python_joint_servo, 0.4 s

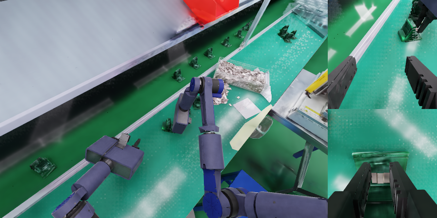R joints -49 117 97 -92 -23 105 102, 566 -157 31, 4 9 -99, -95 30 -1, 15. L joints 53 91 -27 -112 19 73 -35, 467 40 139, 71 -41 -56, -50 -87 0, 44. Base. Head -8 55. Camera 219 -11 678, 56 -13 -82, -14 -99 6
right.servo_j([-0.856, 2.042, 1.695, -1.599, -0.407, 1.825, 1.774])
right.gripper.move(0.015)
left.servo_j([0.928, 1.590, -0.470, -1.960, 0.337, 1.279, -0.617])
left.gripper.move(0.044)
base.move(0.000, 0.000, 0.000)
head.move(-0.140, 0.959)

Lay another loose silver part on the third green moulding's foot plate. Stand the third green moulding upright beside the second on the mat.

right.servo_j([-0.860, 2.003, 1.662, -1.579, -0.357, 1.819, 1.816])
right.gripper.move(0.030)
left.gripper.move(0.045)
head.move(-0.139, 0.956)
